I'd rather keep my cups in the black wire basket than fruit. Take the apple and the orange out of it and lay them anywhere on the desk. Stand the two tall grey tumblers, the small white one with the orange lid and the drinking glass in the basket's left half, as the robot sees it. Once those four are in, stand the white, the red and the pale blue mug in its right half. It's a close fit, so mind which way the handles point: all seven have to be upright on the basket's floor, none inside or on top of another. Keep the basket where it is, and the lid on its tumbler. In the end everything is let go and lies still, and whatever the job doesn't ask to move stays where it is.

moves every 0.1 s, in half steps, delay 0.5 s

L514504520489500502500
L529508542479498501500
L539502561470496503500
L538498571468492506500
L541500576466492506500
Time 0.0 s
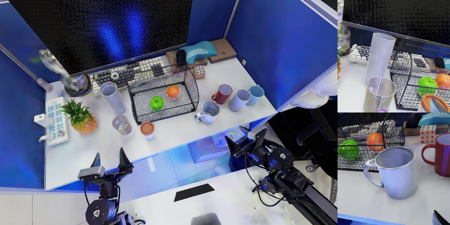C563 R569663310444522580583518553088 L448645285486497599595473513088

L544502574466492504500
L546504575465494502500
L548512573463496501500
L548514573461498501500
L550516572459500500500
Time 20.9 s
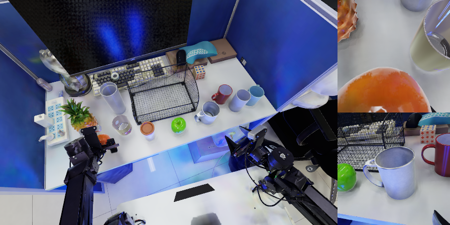C563 R569663310444522580583518553088 L428677302491576565597493521070

L502512499
L504510499
L507510498
L507510498
L507510498
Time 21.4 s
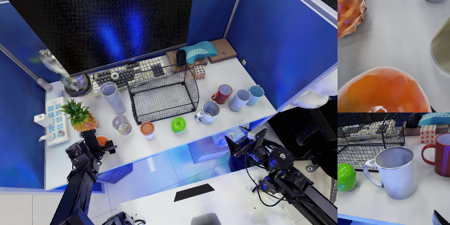C563 R569663310444522580583518553088 L423685303489574566597494522070

L505508497
L504506499
L502504499
hold
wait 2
L500500500500500500519
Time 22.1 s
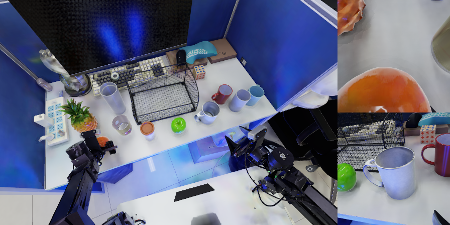C563 R569663310444522580583518553088 L423686303490575566597493522070

L500500500500500500519
L500500500500500500516
hold
hold
hold
hold
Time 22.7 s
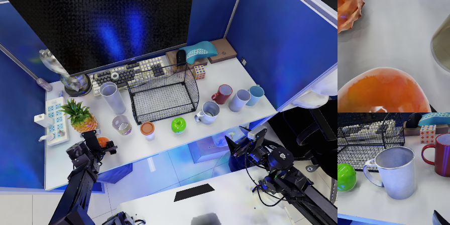C563 R569663310444522580583518553088 L423687303491575566597493522078

L502480490
L502458482
L503434470
L505424464
L507428463
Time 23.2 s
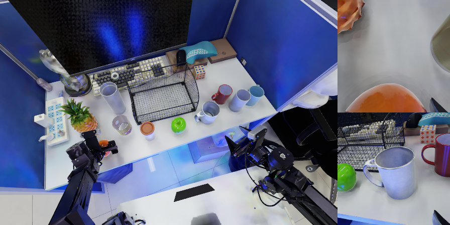C563 R569663310444522580583518553088 L423687303491575566597493522087

L509436463
L508464475
L505488489
L503502495
hold
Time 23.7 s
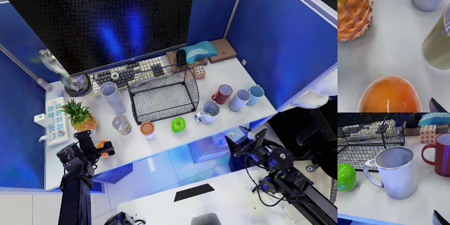C563 R569663310444522580583518553088 L424675299490574567597493523087

hold
R469498501500492498500
R438494501499486496500
R405482501505478495500
R389466506509476498500
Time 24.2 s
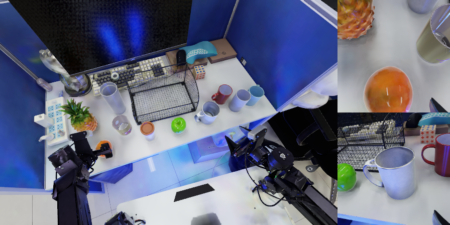C563 R569663310444522580583518553088 L425668295491575566597492522087

R381460508510474500500
R379460507510474500500
R380468504509472498500
R380472502507472498500
R379476499507470496500
R377480497505468495500
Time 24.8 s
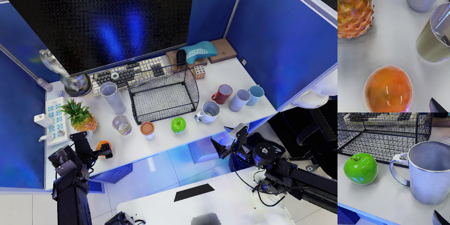C563 R551665310434530569574513566088 L425668294491575566597493522087

R380482495505468495500
R380484493506468493500
R390488494506470491500
R401490492504472491500
R423494494504478493500
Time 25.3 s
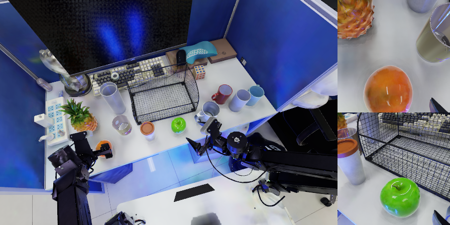C563 R522661311422531554559507581088 L425668295491575566597493522087

R440496492503482495500
R469500492501488496500
R487498493500494498500
R497498495
R497498497
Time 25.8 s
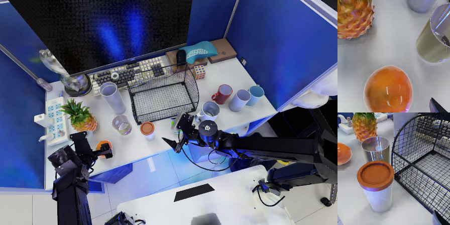C563 R496658311413534537540501592088 L425668295491575566597493522087

R497496497
R497496497
R499496498
hold
hold
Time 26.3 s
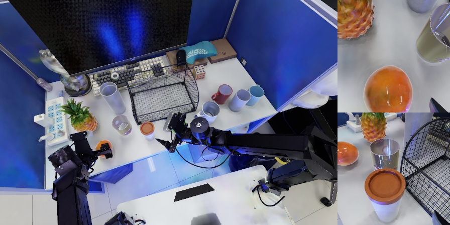C563 R491658311412536532535500594088 L425668295491575566597493522087

R483514502
R467528508
R460540513
R459538515501500504500
R461534515
R466528514
R472518512
R477514509
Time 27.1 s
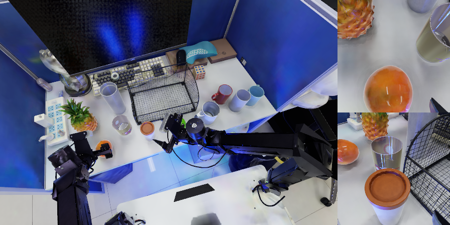C563 R487662311412537531533500594088 L425668295491575566597493522087

R482514508
R484514506
R486510505
R490506506
R490506506
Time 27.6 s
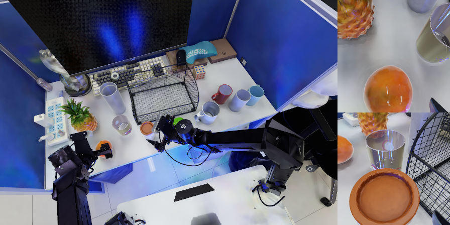C563 R479670314412536531533500594088 L425668295491575566597493522087

R490506506
R490508506
R493504504
R497500503
R499498504
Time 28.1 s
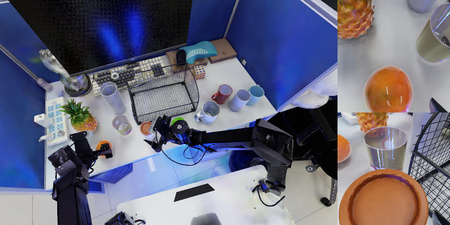C563 R476674315412536531533500595088 L425668295491575566597493522087

R499498504
hold
R500498502
hold
hold
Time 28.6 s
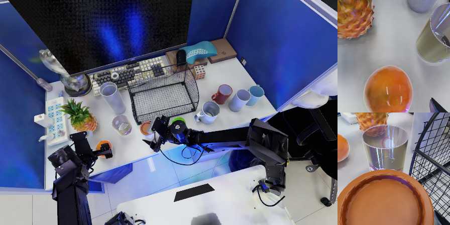C563 R475675315412535531533500595088 L425667295491575566597493522087

hold
R502500500500500500460
R500500500500500500460
R500502500500500500460
R500500500500500500460
R500500500500500500460
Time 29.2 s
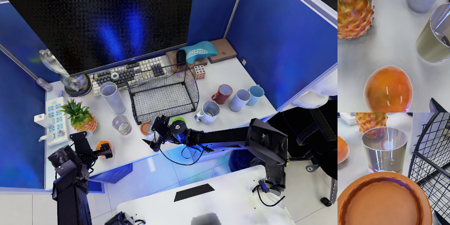C563 R475675316412535531533499594088 L425667295491575566597493522087

R500500500500500500460
R500490500
R502480500
R502466500
R500448500
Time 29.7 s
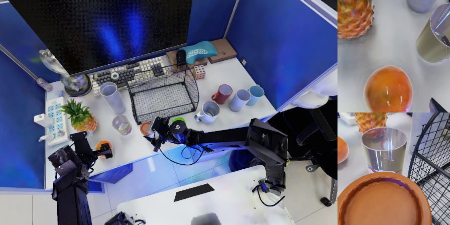C563 R474675316412534531533499594058 L425667295491575566597493522087

R498454501
R496468501
R498484501
R498486501
R498484501
R496482501
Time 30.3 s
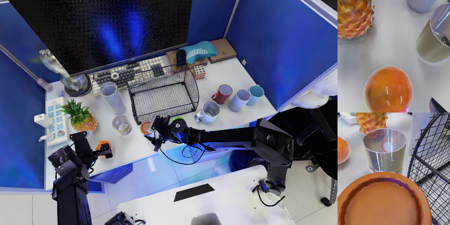C563 R475671316412536531533499594058 L425667295491575566597493522087

R498484501
R498488501
R500494502
R498496500
hold
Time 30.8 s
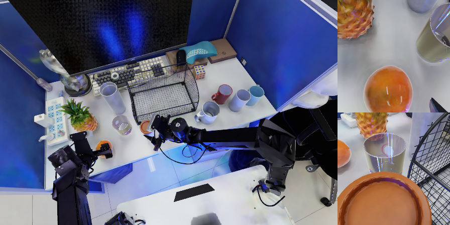C563 R475670316412536531533499594058 L425667295491575566597493522087

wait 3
R501470506500502500490
R501440513500506500490
R503408521500508500490
R506398524499510498490
R507406539497512495490
R506416551497512495490
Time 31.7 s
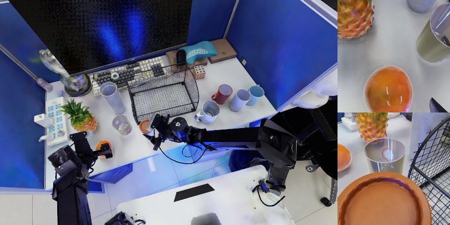C563 R475668316412535531533499594058 L425667295491575566597493522087

R500448576497512495490
R495474596497512495490
R490512607497512495490
R488542606496508493490
R488566598495508495490
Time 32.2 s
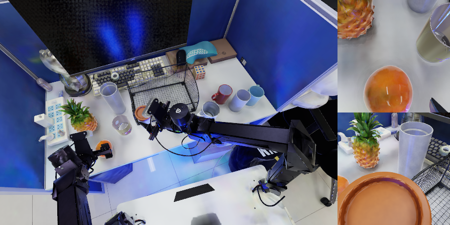C563 R474644321413533537539499592058 L425667295491575566597493522087

R490574592497508497490
R483580584498508500490
R476580581500506502490
R471570567500506502490
R470564554500506502490
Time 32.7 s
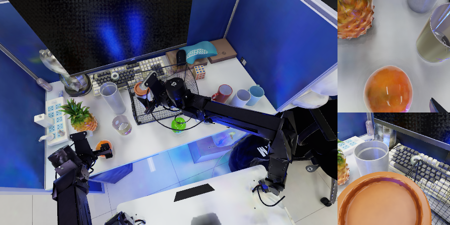C563 R472639346418534547549499587058 L425667295491575566597493522087

R474548537
R483540529502506500490
R493522519
R498508510
R499502504
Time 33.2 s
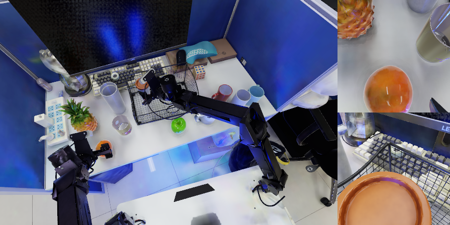C563 R468658364422535552555499583058 L425667295491575566597493522087

R499502504
R499504504
R500504502
R500506502
R501504502
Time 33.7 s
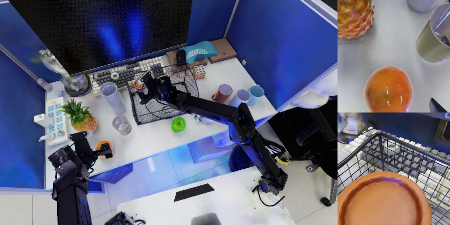C563 R465664369424535554557498582058 L425667295491575566597493522087

R501504502
hold
hold
hold
hold
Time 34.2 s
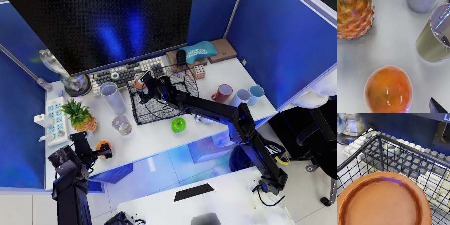C563 R465664369423535554557499582058 L425667295491575566597493522087

hold
R495514505
R491524510
R491528512498502500490
R493522511
R494514507
R497512505500502500490
R497512505
R497506505
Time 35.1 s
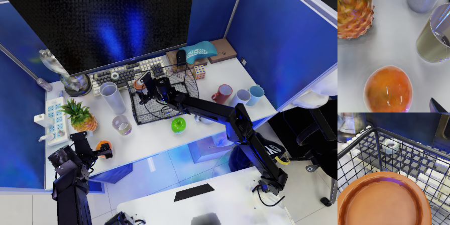C563 R464667370424535554558499582058 L425667295491575566597493522087

R497504503502502500490
R497508503
R497506503
R496504499
R498500500
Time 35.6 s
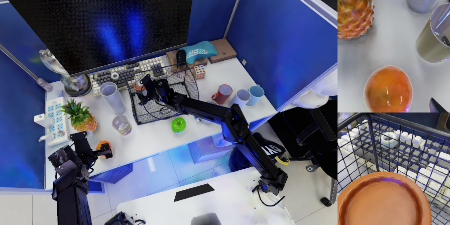C563 R463671372424536555559499581058 L425667295491575566597493522087

hold
hold
R499500498500500500517
R499500498500500500517
R500500498500500500514
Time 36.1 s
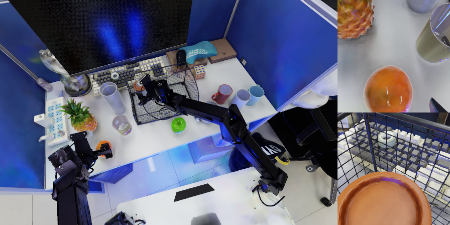C563 R462673373425535556559499580058 L425667295491575566597493522087

R500504498
R500506498
R500506498
R502506499
R510488494
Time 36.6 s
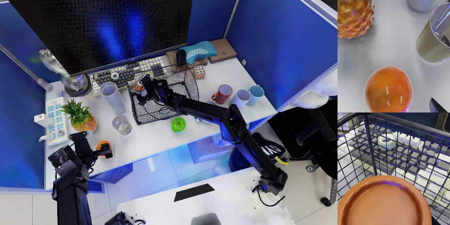C563 R462672373425534556559499580073 L425667295491575566597493522087

R515470487
R522444485
R525428483
R528428480
R530432478
R520458486
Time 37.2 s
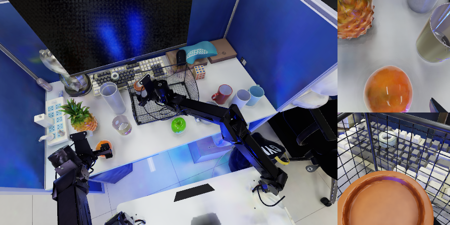C563 R463673372425535556559499580073 L425667295491575566597493522087

R508482494
R503504497
R502508499
R502504499
hold
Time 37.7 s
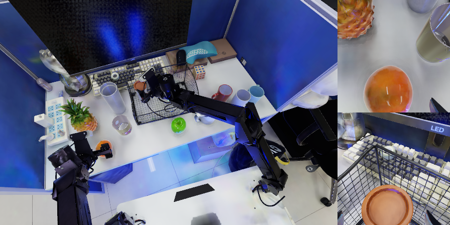C563 R468656368425534556559499580073 L425667295491575566597493522087

hold
hold
hold
R529492484500504500495 L517494514500510502480
R558484467500506500495 L536486529499518504480
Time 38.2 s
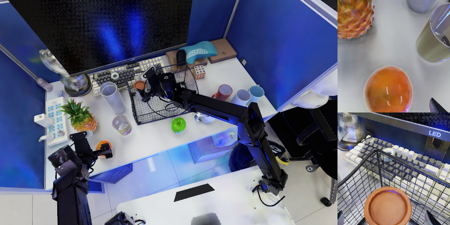C563 R469655367425534556559499580073 L425667295491575566597493522087

R581466454501508504492 L558488547497528505468
R593456449504508507495 L570494552497532505478
R600460446505510505492 L573498555497534505468
R601464449503512505494 L573496557497534505478
R604466447503512505491 L563498553498530508488
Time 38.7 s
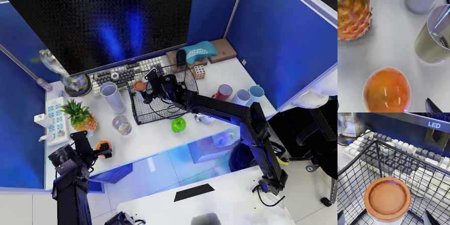C563 R473657365426537556560499580070 L427666296492574566598493519074

R604466447503510505494 L557500545498526508500
R604466447503510503492 L543504535499520506500
R602468447501510502494 L534506529501518504500
R604474445500510500491 L517506516501510504500
R604480445500510500494 L506502508
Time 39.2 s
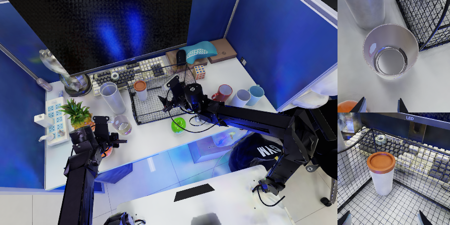C563 R496649351430535562566499576058 L443664309508575565600496492028

R604482443498510500492 L501498504
R604482443499512498494
R604482443499512498492
R606484444497510497494
R606486444497510497492
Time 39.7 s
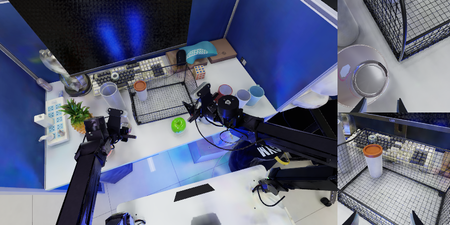C563 R521639336433532567571499571045 L452665315515576563598499478027

R605488441497510497494
R596494445495508495500
R588496450493508494500
R568498459493504494500
R551494467
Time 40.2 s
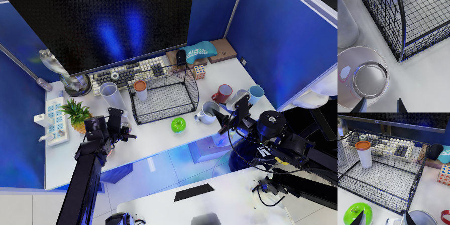C563 R547631322438529573576499564032 L452665316515576563598499478027

R523502481
R502504490
R494506499
R496502501
R498502501
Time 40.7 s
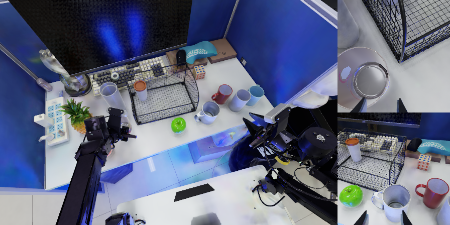C563 R569626310444529578581500558028 L452665316514576563598500478027

R496502501
R498502501
hold
hold
hold
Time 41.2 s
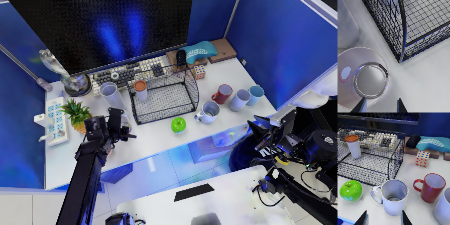C563 R571626308444530577581500559028 L452665316514576563598500478027

hold
L504518515
L508532527
L506530524
L505524520
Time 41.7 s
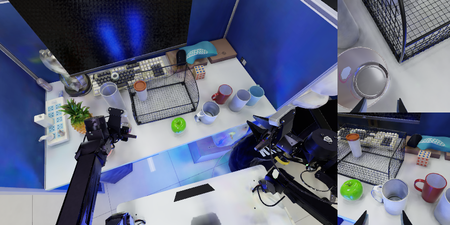C563 R571626308444531577581500559028 L452665316514576563598500478027

L504522517
L505522514
L503520511
L502516509
L502516507
L502514507
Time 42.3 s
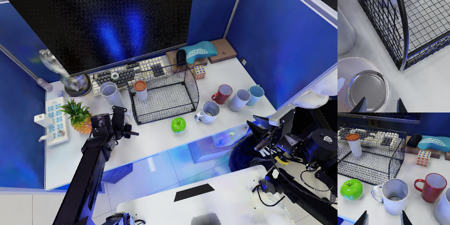C563 R571626308444531577581500559028 L453671321514576563597501477027

L502514507
L501514504
L501508502
L500504500
L500504498
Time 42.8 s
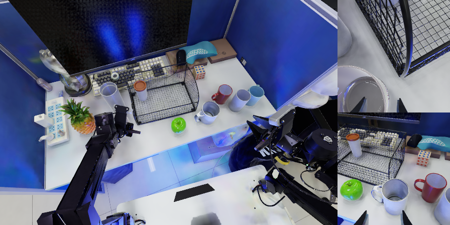C563 R571626308444531577581500559028 L454674324514576563597501477027

L500504498
hold
hold
hold
L500502498499500498473
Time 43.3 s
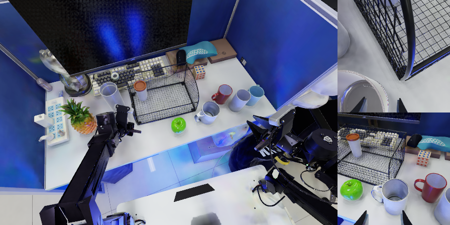C563 R571626308444531577581500559028 L454676325514576563597501477027

L500502498499500498473
L500502498499500498486
L502500499499500498493
L502500499500502498493
L502500499500502498493
L502490499
L504480499
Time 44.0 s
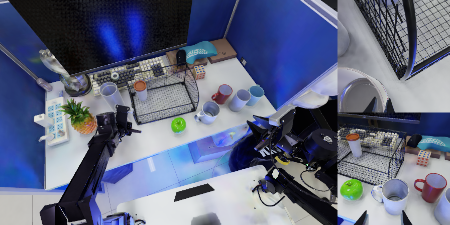C563 R571626308444531577581500559028 L454676325514576563597500478008

L504464499
L501450502
L497458505
L496472507
L497486505
L498486508
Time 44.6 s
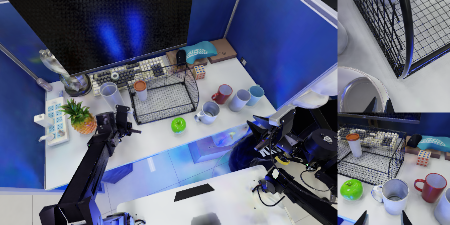C563 R571626308444531577581500559028 L454675324516577562597499477007

L498484510505500503494
L496486507
L497490505
L497496503
L497498503
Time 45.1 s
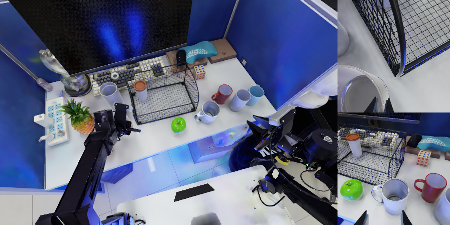C563 R571626308444531577581500559028 L455671324516578561597497477007

hold
hold
hold
hold
L507474481498496500494
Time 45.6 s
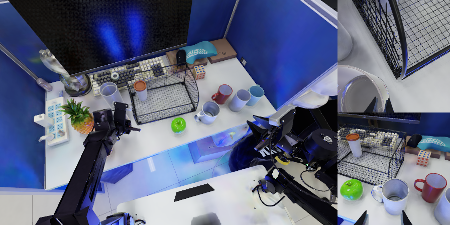C563 R571626308444531577581500559028 L454670324516577562597499477007

L514448460496494501494
L541430442494492499494
L564430433492490498494
L585438447490490498494
L592440467492488498494
L592444504494488499494
L586446527494488499494
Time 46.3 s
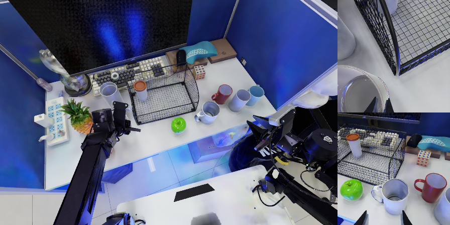C563 R571626308444531577581500559028 L456662321513576563598501479007

L567458564496488501494
L549472584495490503494
L530488604498492501494
L514498612498494501494
L510520612498494501494
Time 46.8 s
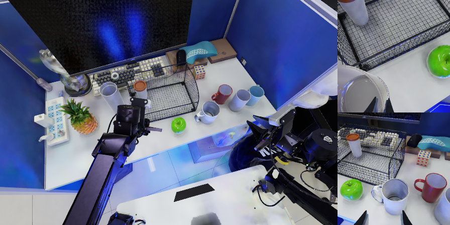C563 R571626308444531577581500559028 L476646315513577562598499481007

L508540609
L516568595
L521584583498498501494
L516586568
L510578560
